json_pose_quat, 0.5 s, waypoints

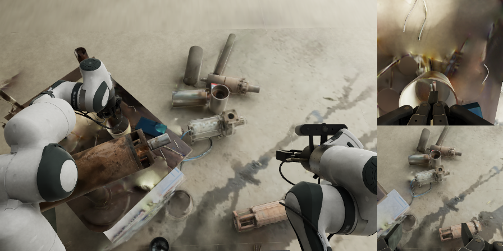R 348 -364 390, 47 1 -88, -2 -100 -2, 89. L 651 297 115, 0 3 -100, 77 -63 -2, 3. Camera 71 -13 1158, 44 -3 -90, -3 -100 1
{"right": {"position": [0.348, -0.364, 0.390], "rotation": [0.010, -0.971, 0.012, -0.240], "gripper": 0.089}, "left": {"position": [0.651, 0.297, 0.115], "rotation": [0.014, -0.903, -0.429, -0.005], "gripper": 0.003}}

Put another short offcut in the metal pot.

{"left": {"position": [0.617, 0.278, 0.087], "rotation": [0.003, -0.902, -0.432, 0.002], "gripper": 0.000}}
